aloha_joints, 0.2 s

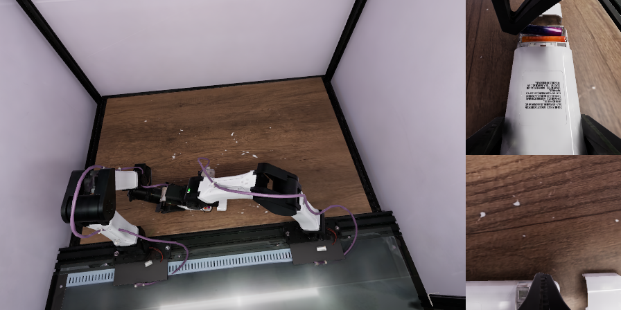R joints 74 120 87 -54 24 83, 174 59 34, 40 -9 -91, -17 -99 2, 0. L joints -3 96 30 -35 56 104, 163 160 14, -14 -82 -56, -99 17 0, 53. Camera -145 -25 921, 48 -3 -88, -11 -99 -2
[-0.047, 1.683, 0.520, -0.606, 0.985, 1.810, 0.55, 1.300, 2.101, 1.512, -0.948, 0.423, 1.448, 0.00]

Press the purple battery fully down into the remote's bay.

[-0.044, 1.687, 0.523, -0.602, 0.961, 1.807, 0.12, 1.335, 2.104, 1.500, -0.964, 0.376, 1.446, 0.00]
